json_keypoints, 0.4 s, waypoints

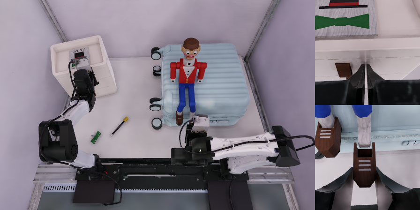R 146 -148 187, 93 -3 -37, -4 -100 -1, 31. L 448 364 218, 94 28 -20, 29 -96 -1, 0. Camera -198 -24 971, 52 4 -85, 1 -100 -4
{"right": {"points": [34.6, -143.8, 231.9, 146.9, -122.7, 187.4, 144.9, -173.3, 187.1]}, "left": {"points": [335.6, 329.8, 242.4, 451.0, 354.0, 218.1, 445.3, 373.1, 218.2]}}

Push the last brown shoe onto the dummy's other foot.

{"right": {"points": [41.3, -145.1, 226.1, 153.2, -139.4, 182.2, 152.6, -159.4, 182.5]}, "left": {"points": [335.5, 329.8, 242.2, 450.8, 354.0, 217.7, 445.1, 373.1, 217.8]}}
